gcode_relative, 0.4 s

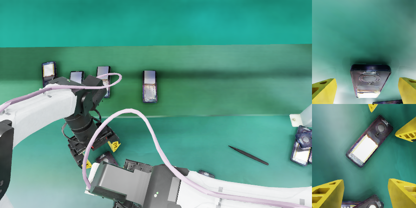R 135 67 109, 28 33 -90, 95 -25 21, 50. L 226 150 29, -34 -21 -92, 59 -81 -3, 68. Camera 13 0 763, 45 -1 -89, -2 -100 0

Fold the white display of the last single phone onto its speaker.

T1 G91 G1 X0.0 Y0.0 Z0.0 A0.0 B0.0 C0.0 S50.4
T2 G91 G1 X-3.5 Y2.2 Z-5.5 A0.1 B0.7 C-0.8 S68.7
